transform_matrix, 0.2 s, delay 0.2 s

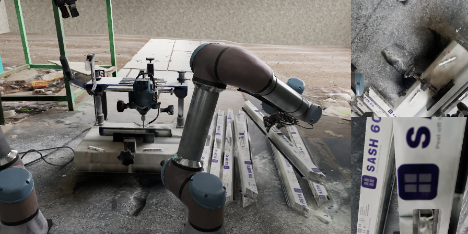R 558 -671 188, 49 6 -87, -11 99 1, 41. L 261 158 714, 10 -25 -96, 78 63 -8, 87. Camera -765 -224 772, 93 2 -37, 3 -100 1
right matrix: -0.864 -0.106 0.492 0.558 -0.089 0.994 0.058 -0.671 -0.495 0.006 -0.869 0.188; gripper: 0.041
left matrix: -0.623 0.776 0.102 0.261 0.738 0.626 -0.252 0.158 -0.259 -0.081 -0.962 0.714; gripper: 0.087

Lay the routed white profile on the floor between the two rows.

right matrix: -0.868 0.007 0.496 0.560 0.007 1.000 -0.002 -0.669 -0.496 0.002 -0.868 0.183; gripper: 0.002
left matrix: -0.622 0.776 0.103 0.261 0.738 0.626 -0.252 0.158 -0.260 -0.081 -0.962 0.714; gripper: 0.088
